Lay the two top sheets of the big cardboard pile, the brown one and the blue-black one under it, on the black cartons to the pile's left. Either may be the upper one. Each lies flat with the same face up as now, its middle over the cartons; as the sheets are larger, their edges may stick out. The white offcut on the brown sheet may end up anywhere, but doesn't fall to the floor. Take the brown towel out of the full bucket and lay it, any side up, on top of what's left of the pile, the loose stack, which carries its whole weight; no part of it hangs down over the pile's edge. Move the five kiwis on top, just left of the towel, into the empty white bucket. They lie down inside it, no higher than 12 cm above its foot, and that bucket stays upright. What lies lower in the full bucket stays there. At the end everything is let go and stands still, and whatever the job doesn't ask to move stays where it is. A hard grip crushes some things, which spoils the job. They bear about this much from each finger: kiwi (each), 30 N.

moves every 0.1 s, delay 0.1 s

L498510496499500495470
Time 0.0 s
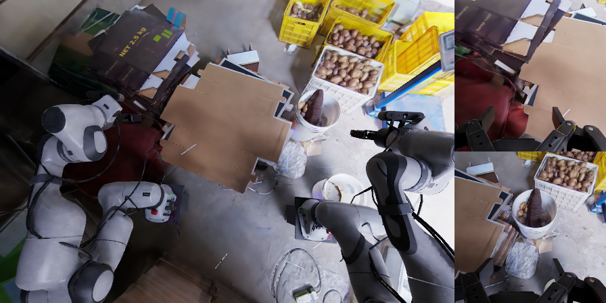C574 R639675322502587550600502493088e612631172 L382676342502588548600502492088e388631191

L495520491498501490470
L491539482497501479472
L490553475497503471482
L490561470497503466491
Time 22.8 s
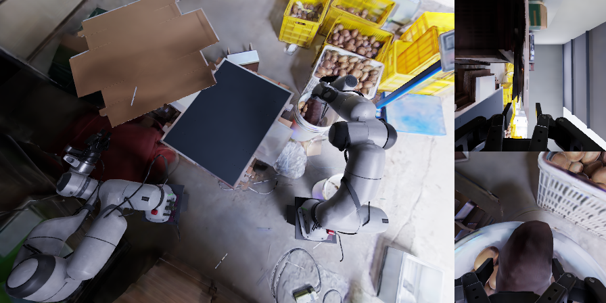C574 R653782430498594533600500505088e626661311 L331706336543498590500400497040e357648187

R503516514502501500460
R502508511501502500460
R502502508501502500460
R501500506501502500460
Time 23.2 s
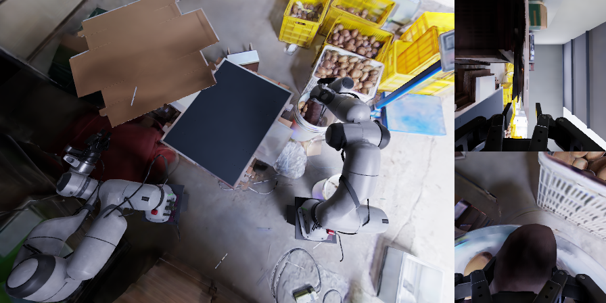C574 R654786433498594534600500505067e626666313 L331706336543498590500400497040e357648187

R500500504500502500460
R500501503500502500460
R500501502500502500460
R500501502500501500460
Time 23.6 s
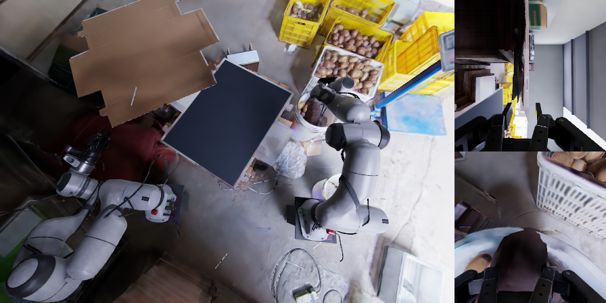C574 R654786433498594534600500505052e626667313 L331706336543498590500400497040e357648187

R500501502500501500460
R500501502
R500501502
R500501502
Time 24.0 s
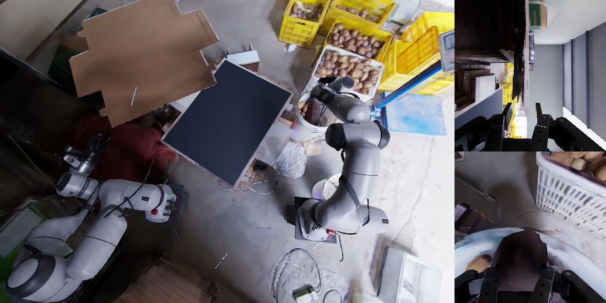C574 R654786433498594533600501504052e627667313 L331706336543497590500400497040e357648187

R500501502
R500501502
R500500502
R500500502
R500500502
R500500502
R500500502
R500500502
R500500502
R500500502
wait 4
R500494501
R500487501
R500474499
R500462498
R500442496
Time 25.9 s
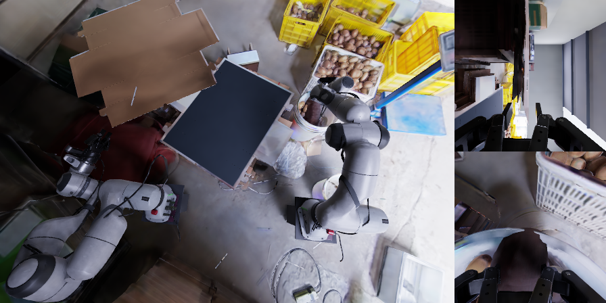C574 R654786433498594533600501504052e627666313 L331706336543497590500400497040e357648187

R500423495
R501405490
R501393486
R500386479
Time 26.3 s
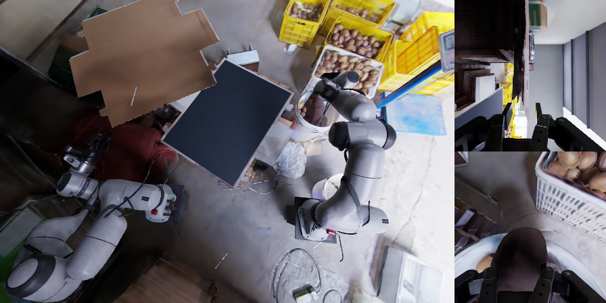C574 R654769435498594534600501504051e626656310 L331706336543497590500400497040e357648187

R498386469
R497394459
R497400455496500500490
R497404456496500500490
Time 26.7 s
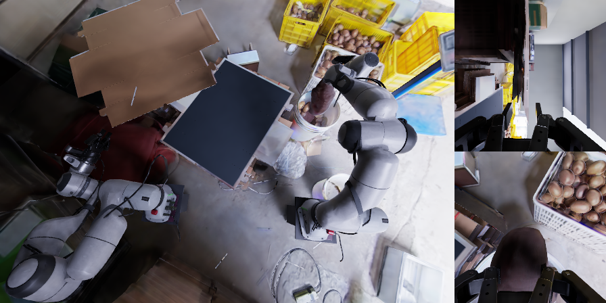C574 R655740435499593537600500504051e625641303 L331706336543497590500400497040e357648187

R496405459496500500490
R483412457497501500490
R470418454497502501490
R446442447497503501490
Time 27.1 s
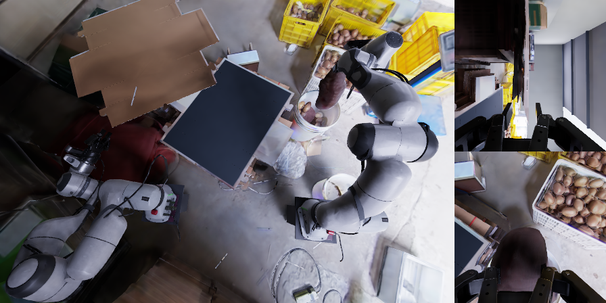C574 R653712431500593536600499503051e623628293 L331706336543497590500400497040e357648187

R428464442497505501490
R416486437497506501490
R413499435497506501490
R415504436499506501490
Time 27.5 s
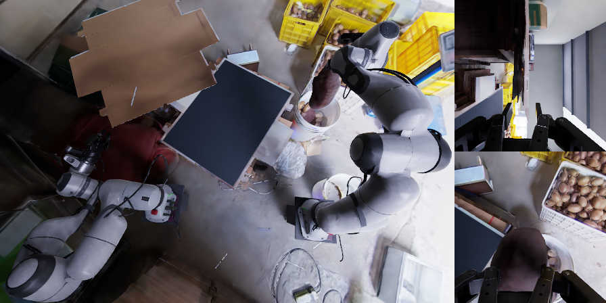C574 R629700421502594534600499497051e616617281 L331706336543497590500400497040e357648187

R419504437500506501490
R422503437500507501490
R422502438500506502490
R422501439500506502490
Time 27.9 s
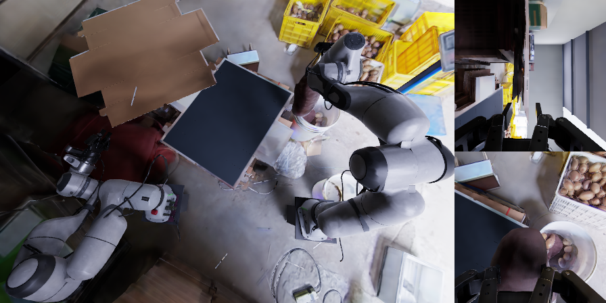C574 R603702409506594533599498489051e610612272 L331706336543497590500400497040e357648187

R421501440501506502490
R422501441501506502490
R422502442500506502490
R423502442500506501490
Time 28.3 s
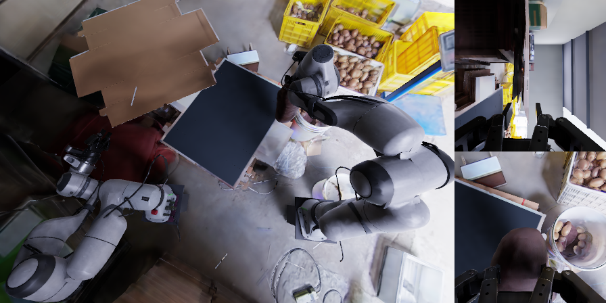C574 R580702399507594534598499482051e607609266 L331706336543497590500400497040e357648187

R425502443499506501490
R426502443498506500490
R428502443498506500490
R454500456498504499490
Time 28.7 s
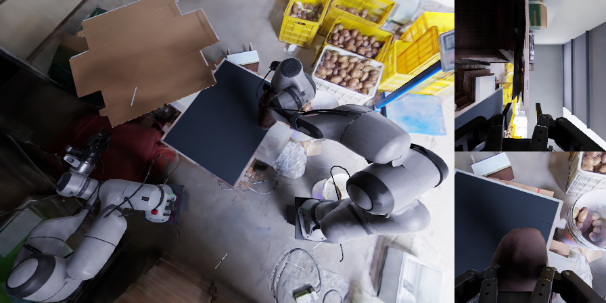C574 R553703387508593535597501475051e603609263 L331706336543497590500400497040e357648187

R480498471498502499490
R502497484
R513497490
R513498490498500498490
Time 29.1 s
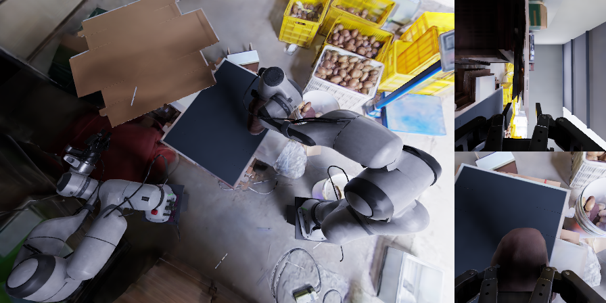C574 R542703381508594534596502472051e600609261 L331706336543497590500400497040e357648187

R511498489498499498490
R508498488
R506497489
R504498490
